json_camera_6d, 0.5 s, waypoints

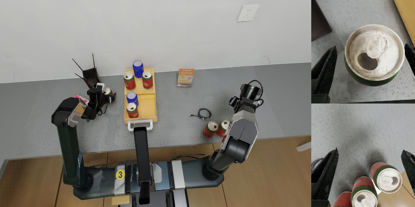R 442 8 885, 42 -5 91, 79 52 -33, 81. L -303 -65 1084, 12 -48 87, 99 11 -8, 89. Camera 978, -2 -51 -86
{"right": {"position": [0.442, 0.008, 0.885], "rotation": [0.455, -0.853, -0.255, 0.787, 0.519, -0.334], "gripper": 0.081}, "left": {"position": [-0.303, -0.065, 1.084], "rotation": [0.059, -0.871, -0.488, 0.991, 0.112, -0.080], "gripper": 0.089}}

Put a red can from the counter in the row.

{"right": {"position": [0.442, 0.008, 0.885], "rotation": [0.455, -0.853, -0.255, 0.786, 0.519, -0.335], "gripper": 0.082}, "left": {"position": [-0.303, -0.065, 1.084], "rotation": [0.059, -0.870, -0.489, 0.991, 0.112, -0.078], "gripper": 0.049}}
